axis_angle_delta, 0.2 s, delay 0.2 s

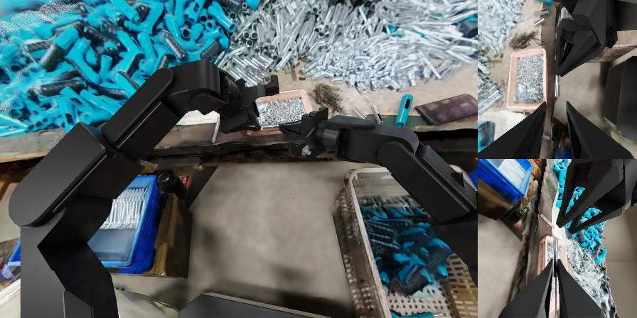R 584 25 712, 40 84 -37, 56 10 82, 8. L 574 92 738, 26 -49 -83, -96 -22 -17, 31. Camera 243 41 1149, 48 15 -86, 17 -98 -8

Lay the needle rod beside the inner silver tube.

right position: -0.2 0.3 1.0; rotation: 0.55 -0.58 0.60 1.5; gripper: 0.0
left position: 0.4 -1.7 -0.5; rotation: -0.01 -0.60 -0.80 2.0; gripper: 3.3
